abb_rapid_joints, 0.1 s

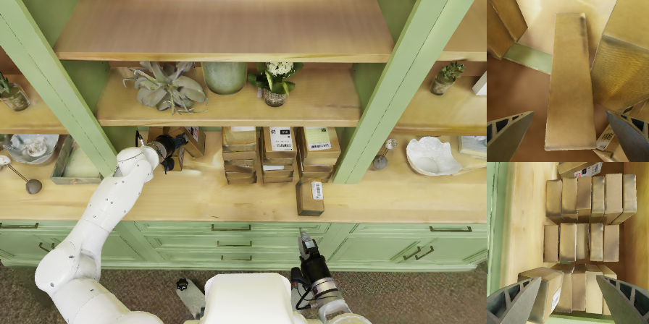R joints 27 60 -90 -132 -73 6 -15, 335 -185 117, 96 25 -15, 14 4 99, 57. L joints -151 38 152 -78 75 -28 -23, 699 259 174, 79 -22 -57, 0 93 -36, 72. Camera -3 3 1085, 54 0 -84, -1 -100 -1
T_ROB_R: MoveAbsJ [26.7,59.9,-89.8,-131.8,-72.7,6.1,-14.9], vmax, fine, tool0;
T_ROB_R: g_MoveTo 57.1;
T_ROB_L: MoveAbsJ [-150.7,37.9,151.8,-77.5,75.2,-28.0,-22.9], vmax, fine, tool0;
T_ROB_L: g_MoveTo 72.5;

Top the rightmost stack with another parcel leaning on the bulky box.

T_ROB_R: g_MoveTo 57.0;
T_ROB_L: MoveAbsJ [-151.3,40.4,152.5,-73.6,76.6,-28.1,-21.0], vmax, fine, tool0;
T_ROB_L: g_MoveTo 73.6;
